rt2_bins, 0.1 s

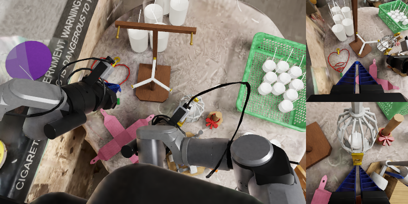R 357 -23 25, 54 -23 -81, -39 -92 0, 11. L 389 199 191, 64 -30 -71, -42 -91 0, 10. Camera 138 7 914, 30 9 -95, 27 -96 0

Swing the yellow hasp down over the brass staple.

0 130 128 128 128 128 129 229 128 128 128 128 128 128 255
